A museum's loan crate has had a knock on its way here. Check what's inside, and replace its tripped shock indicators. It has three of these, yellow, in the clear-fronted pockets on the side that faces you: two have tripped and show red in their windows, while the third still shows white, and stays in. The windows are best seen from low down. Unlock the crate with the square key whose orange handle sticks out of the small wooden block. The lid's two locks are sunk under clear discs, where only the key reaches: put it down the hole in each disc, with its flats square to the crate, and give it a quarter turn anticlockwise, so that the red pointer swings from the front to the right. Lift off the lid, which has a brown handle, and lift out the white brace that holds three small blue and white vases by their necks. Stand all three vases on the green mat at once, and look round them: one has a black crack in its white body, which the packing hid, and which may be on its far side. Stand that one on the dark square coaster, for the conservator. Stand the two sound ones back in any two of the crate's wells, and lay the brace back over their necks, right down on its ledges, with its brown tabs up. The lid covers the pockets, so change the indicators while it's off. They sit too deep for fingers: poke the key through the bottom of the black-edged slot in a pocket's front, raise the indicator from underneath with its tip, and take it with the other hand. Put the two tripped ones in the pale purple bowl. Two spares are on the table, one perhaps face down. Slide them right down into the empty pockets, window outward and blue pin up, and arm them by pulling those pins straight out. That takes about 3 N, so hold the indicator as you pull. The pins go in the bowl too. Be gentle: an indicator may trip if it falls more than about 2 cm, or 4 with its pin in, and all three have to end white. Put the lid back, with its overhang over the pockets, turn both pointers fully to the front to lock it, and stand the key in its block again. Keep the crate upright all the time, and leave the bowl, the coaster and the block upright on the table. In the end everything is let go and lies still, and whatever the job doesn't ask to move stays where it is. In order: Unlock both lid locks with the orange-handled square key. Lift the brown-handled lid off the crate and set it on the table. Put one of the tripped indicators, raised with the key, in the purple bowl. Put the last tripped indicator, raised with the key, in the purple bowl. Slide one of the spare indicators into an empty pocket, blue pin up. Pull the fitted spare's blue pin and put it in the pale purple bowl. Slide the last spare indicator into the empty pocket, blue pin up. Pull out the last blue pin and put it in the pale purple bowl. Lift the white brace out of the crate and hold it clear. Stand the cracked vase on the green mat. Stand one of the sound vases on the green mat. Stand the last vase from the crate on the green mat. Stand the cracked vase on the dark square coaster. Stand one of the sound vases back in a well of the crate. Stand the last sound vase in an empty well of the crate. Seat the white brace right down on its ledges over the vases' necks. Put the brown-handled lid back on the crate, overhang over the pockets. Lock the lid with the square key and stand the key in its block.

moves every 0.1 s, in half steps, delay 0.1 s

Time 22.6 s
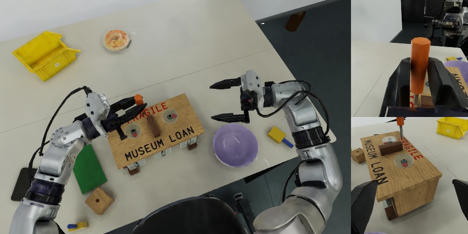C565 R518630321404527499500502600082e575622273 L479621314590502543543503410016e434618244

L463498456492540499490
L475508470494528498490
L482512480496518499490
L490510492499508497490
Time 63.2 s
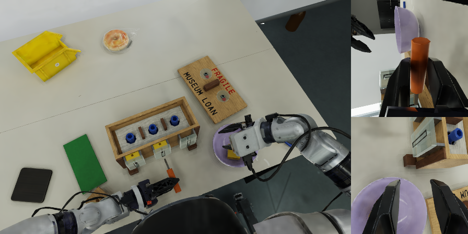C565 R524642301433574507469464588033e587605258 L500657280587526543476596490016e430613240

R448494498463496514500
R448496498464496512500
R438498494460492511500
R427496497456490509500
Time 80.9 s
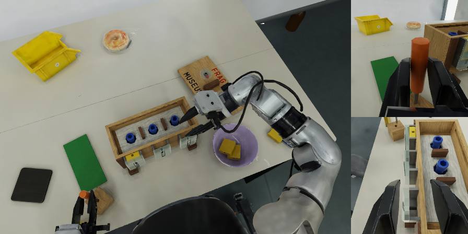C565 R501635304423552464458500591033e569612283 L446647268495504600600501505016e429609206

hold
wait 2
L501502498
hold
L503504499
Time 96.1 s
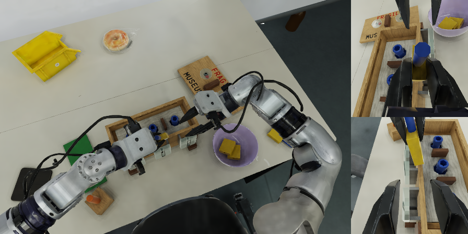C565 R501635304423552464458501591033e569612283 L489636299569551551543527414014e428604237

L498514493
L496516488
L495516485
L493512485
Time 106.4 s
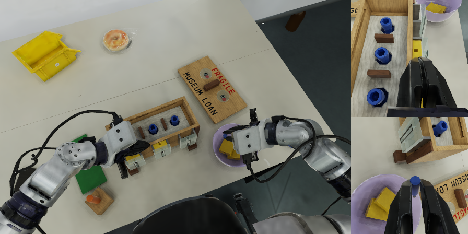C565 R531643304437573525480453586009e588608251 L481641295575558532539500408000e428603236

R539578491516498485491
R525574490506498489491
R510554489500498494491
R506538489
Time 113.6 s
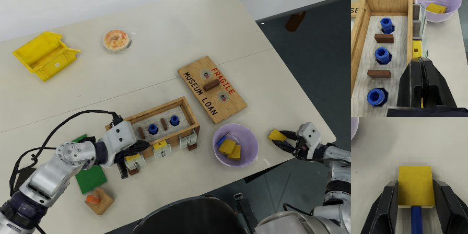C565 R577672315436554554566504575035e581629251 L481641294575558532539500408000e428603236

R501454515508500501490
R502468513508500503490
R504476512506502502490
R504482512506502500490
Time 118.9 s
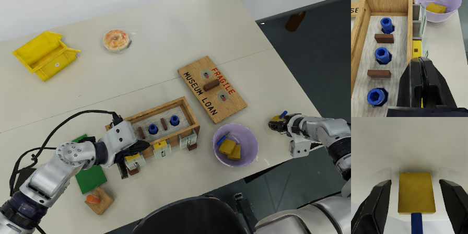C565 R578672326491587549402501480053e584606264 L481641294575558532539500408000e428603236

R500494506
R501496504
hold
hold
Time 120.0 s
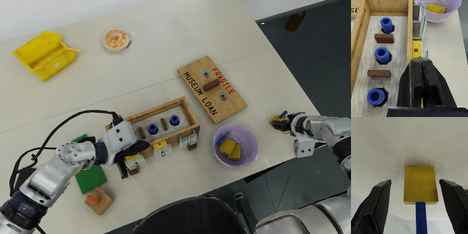C565 R580668325493587548402503480053e585602263 L481641294575558532539500408000e428603236

R488422491505500508500
R478404503516498521482
R477380515528498529482
R503366503531496531490
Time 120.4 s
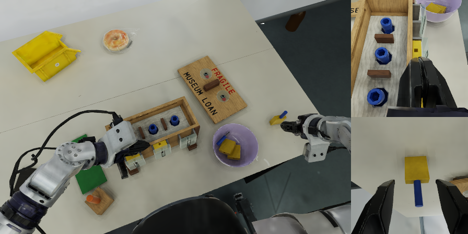C565 R580657320488586549402496482041e586595257 L481641294575558532539500408000e428603236

R514370484530498534500
R523362477532500541500
R525358473534500547500e503476450
R529368479536504547500e501474458
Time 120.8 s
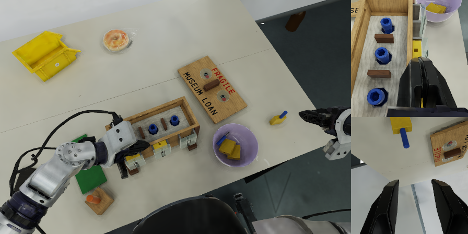C565 R581634318468571562405477478036e589597247 L481641294575558532539500408000e428603236

R526374486543508550500
R522404504550516555500
R530440507547526553500
R530476517547534551500
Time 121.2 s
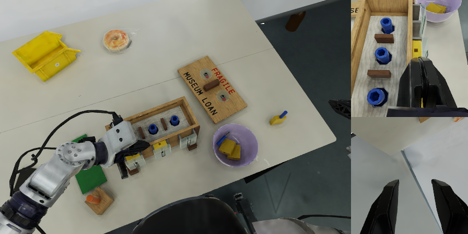C565 R586614317456541580414456475036e589598241 L481641294575558532539500408000e428603236

R532500522543540550500
R528510527545540551500e485596477
R526510529544538548500e474594488
R528508529546540549500
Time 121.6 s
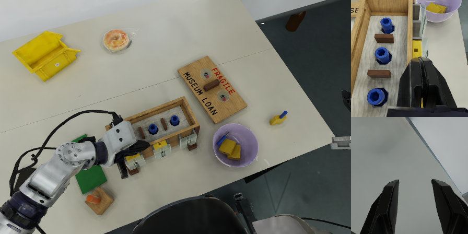C565 R594611323474497597427435479036e586618238 L481641294575558532539500408000e428603236

R528506527546540549500
R529506526544540548500
R531506526545540546500
R529506526545540546500
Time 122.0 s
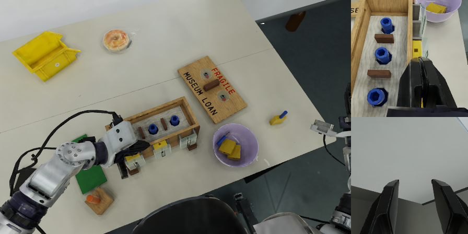C565 R601611328506464593445421473036e577634244 L481641294575558532539500408000e428603236

R532510524543542546500
R532514524543542546500
R530514524544542544500
R524518522544540544500
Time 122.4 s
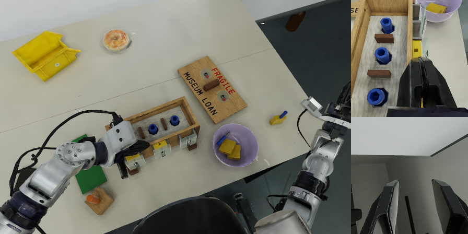C565 R608612332539448576461416462036e565642256 L481641294575558532539500408000e428603236

R518522520541538545500
R502532511539534551500
R486542503539528555500
R463556495540520559500
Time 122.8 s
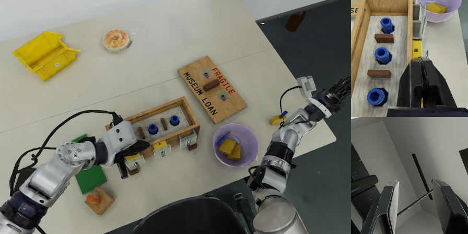C565 R612618334574450545479419445036e551640273 L481641294575558532539500408000e428603236

R448558490541514562500
R436558489543510563500
R435550487546512561500
R435548487546512561500
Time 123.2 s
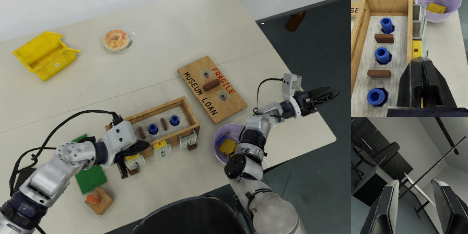C565 R603633330594478526504431428036e537637278 L481641294575558532539500408000e428603236

R434550489545510563500
R433550490548510562500
R433548492549510563500
R433546497550510561500
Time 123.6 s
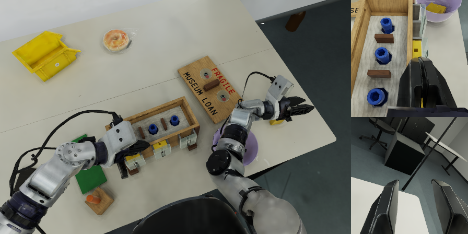C565 R593648326598514516520456413036e526634279 L481641294575558532539500408000e428603236

R432544499549510563500e457486490
R438536501546510555500
R440528506543508550500
R453512511534504534500
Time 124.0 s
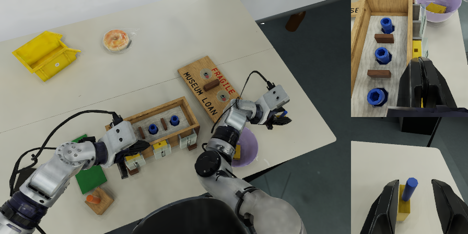C565 R583660323589543513522482404036e520632278 L481641294575558532539500408000e428603236

R467498514528502523500
R479484518518498509500
R484476520515496501500
R488474521510494495500
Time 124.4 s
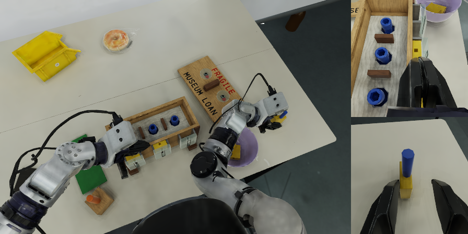C565 R579664321583555513519495402036e518631277 L481641294575558532539500408000e428603236

R487472523510492495500
R488472521510492495500
R488472521510494495500
R491476518508494496500
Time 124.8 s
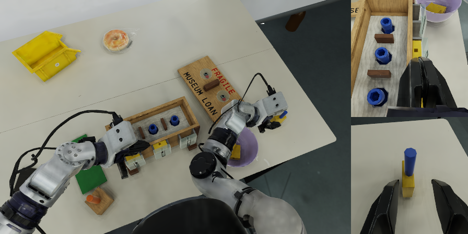C565 R579664322583554515520496402036e517631277 L481641294575558532539500408000e428603236

R493484512505496498500
R497490508
R497496503
hold
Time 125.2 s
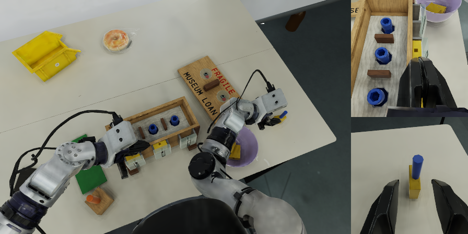C565 R578661324583552518522499402036e517630277 L481641294575558532539500408000e428603236

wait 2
R504506501
R508510501
R516520502
R525528501499504502500
R528532500
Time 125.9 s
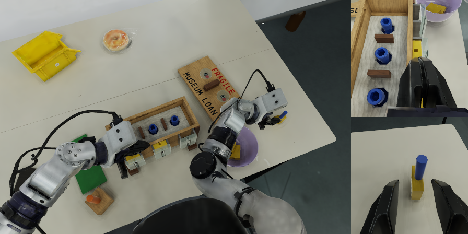C565 R579662325583552519522499403036e518631277 L481641294575558532539500408000e428603236

R526532499
R518526496
R514518497
R510512495
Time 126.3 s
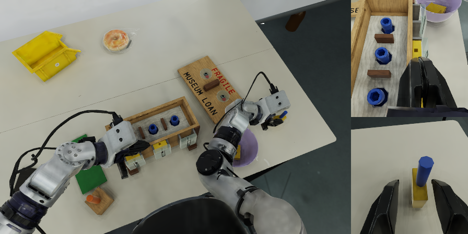C565 R582667326583553518522499402036e521632278 L481641294575558532539500408000e428603236

R508508495
R507506492500502500464
R509506493500502500464
R509506493500504500479
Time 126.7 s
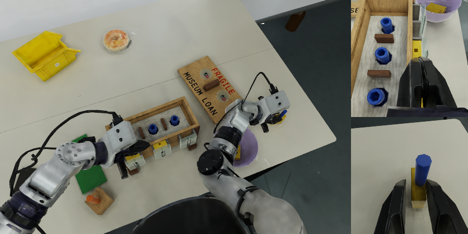C565 R583667326583553519522500403015e522632278 L481641294575558532539500408000e428603236

R507506492498504499486
R505506493498502499486
R502506494497500501486
R502504494
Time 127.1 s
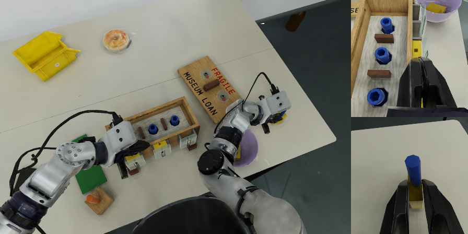C565 R583667326583553519521501402014e522632278 L481641294575558532539500408000e428603236

R501500496
R499486496
R499474497
R497462501
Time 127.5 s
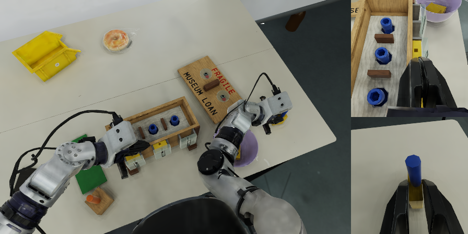C565 R583667325582554517521499402014e522632278 L481641294575558532539500408000e428603236

R498448506
R499452508
R499458508
R499472508
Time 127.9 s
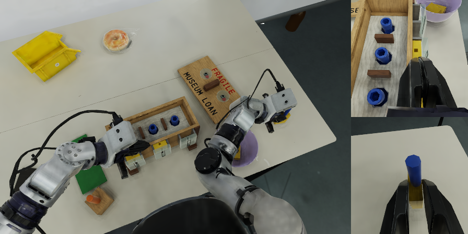C565 R583661324581556516521498402014e520630279 L481641294575558532539500408000e428603236

R499478508
R497482509
R496482511504498495490
R497482509
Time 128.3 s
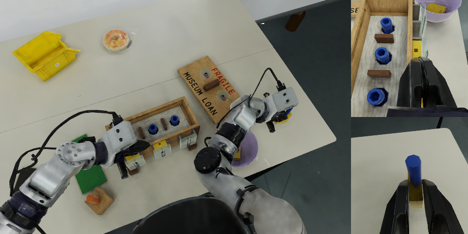C565 R584660324582555516521499402014e520630279 L481641294575558532539500408000e428603236

R497488509
R498492506
R499496504
hold
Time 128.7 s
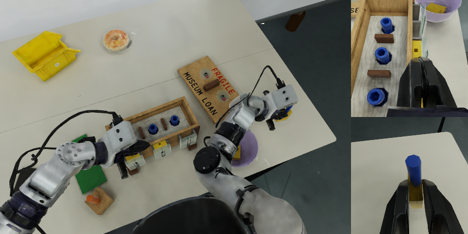C565 R583659325582554518521499402014e520629279 L481641294575558532539500408000e428603236

hold
hold
hold
R502486501506500496490 L509496503501500498534
R502474501512500491490 L520492509502500494534
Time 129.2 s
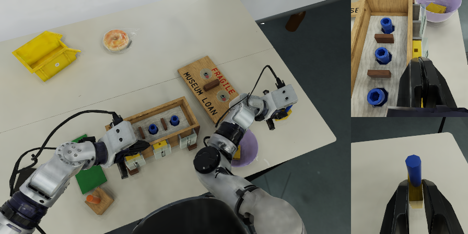C565 R583658326583553518522500402014e519630279 L481641295575558531539500408011e429603237

R503438503528502476490 L537488516503500491523
R505408504538504465490 L546484521504500489505
R507376505551506453490 L540484519503500491500
R509358503560506447490 L532486518503500492500
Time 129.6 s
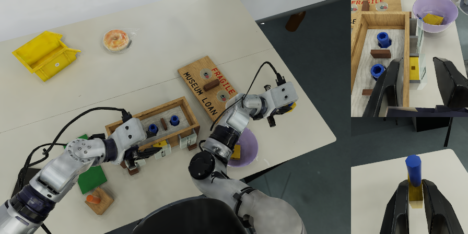C565 R583647327589537525522513403014e517630277 L488639297578554531537500407033e430604240

R508348503565506445490 L517490513
R505346504566504443490 L508494507
R502348505566504443490 L501496503
R501352504564504442490
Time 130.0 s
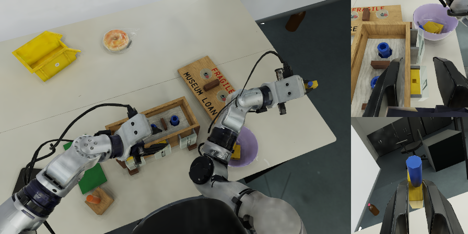C565 R586617330596490528529545415014e520632277 L491638298580552532537500407033e431605243

R489364502561500444490
R480378501555496443490
R458412497543482441490
R440438495533472440490
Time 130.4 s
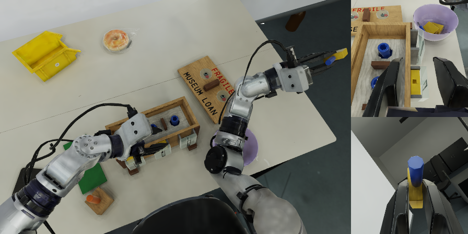C565 R583592331584449519550557435014e529633281 L491638298580551532537500407033e431605243

R418468491523462438490
R409480486519456437490
R405490480515454437490
R406490478515452437490
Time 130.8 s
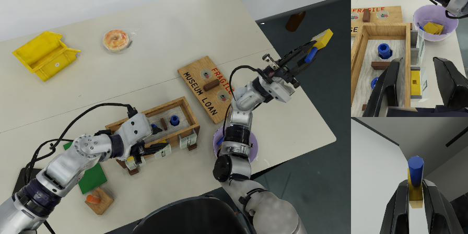C565 R565586331548418531585534459014e535638278 L491637298580551532537500407033e431605243

R408490477515454437490
R410492478515454437490
R411498482512454438490
R413498481509454440490
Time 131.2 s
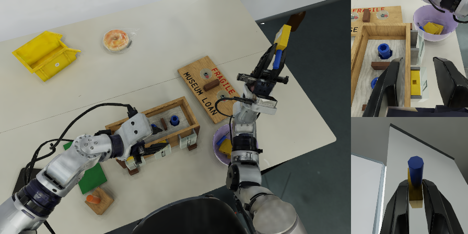C565 R544583328498405530599495490014e544640275 L491637298580551532537500407033e431605243

R417500482509456441490
R421500484509456441490
R426500488508458443490
R429496489507460447490
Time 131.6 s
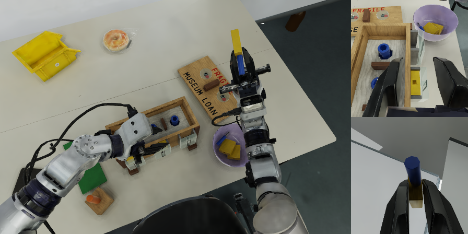C565 R525582325455413518589457515014e552635278 L491637298580551532537500407033e431605243

R444506490498464452490
R459514489491468454490
R479530488476472455490
R489538483465474457490
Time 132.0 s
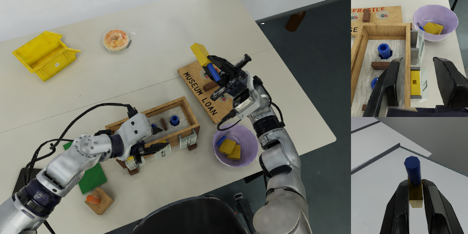C565 R510587321422437503560428535014e559626283 L491637298580551532537500407033e431605243

R497550480455478456490e569482462
R499554478451478454490e562476463
R501550479451480452490
R501546479453480453490
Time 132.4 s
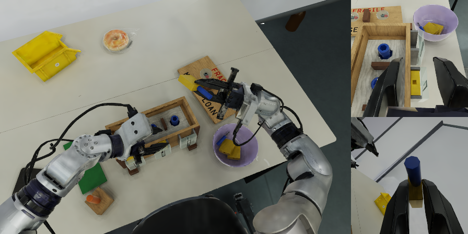C565 R505603316405470501524427564014e571621277 L491637298580551532537500407033e431605243

R499552478452480450490
R497554478450480450490
R497554480450480450490
R495552479451480448490
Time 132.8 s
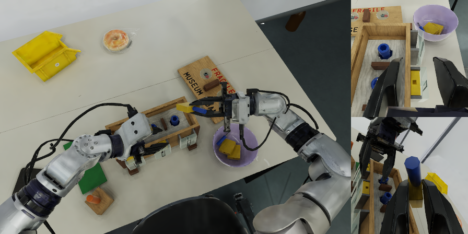C565 R503620309401510487484452586014e576613276 L491637298580551532537500407033e431605243

R495548483456484452490
R497544486461486456490
R498524493472492473490
R498508499481496482490
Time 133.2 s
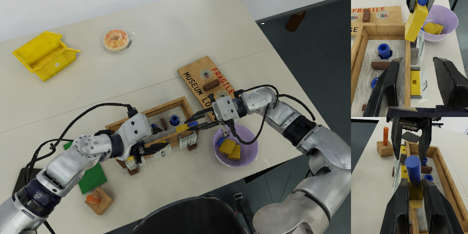C565 R502633303411533469462483591014e574610279 L491637298580551532537500407033e431605243

R499492508491502495490
R499482515
R498476516504506508490
R498472516505506508490
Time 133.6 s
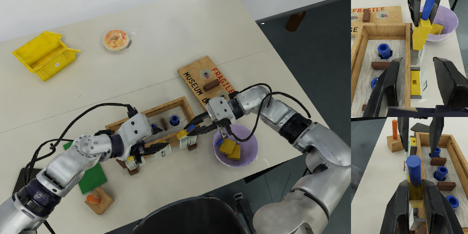C565 R502636302414537465460491591014e573610280 L491637298580551532537500407033e431605243

R498472516507506509490
R499472515505506508490
R500476513505504508490
R499482508502504505490
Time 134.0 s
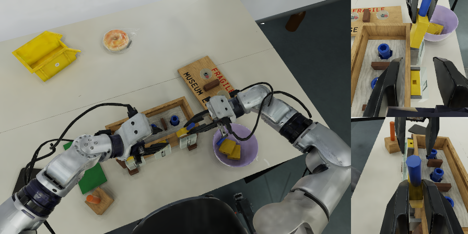C565 R502634303413536467461489591014e573610280 L491637298580551532537500407033e431605243

R498488506
R499496502
hold
hold
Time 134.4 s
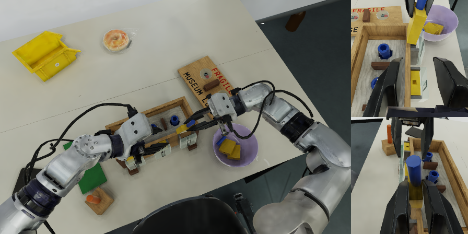C565 R502632304412534469462488592014e573609280 L491637298580551532537500407033e431605243

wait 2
R500502500
R500504500
R500510500504498501490
R500514500
R502516501
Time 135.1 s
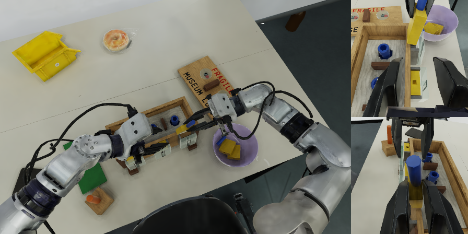C565 R502633304411533469463486592014e573610279 L491637298580551532537500407033e431605243

R503514499503498497490
R506516496
R511518493
R513518494
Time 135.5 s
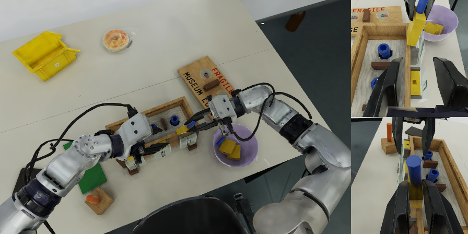C565 R502634304411534469462485591014e573611279 L491637298580551532537500407033e431605243

R515514495
R514514497
R512512496
R508512503488496493490
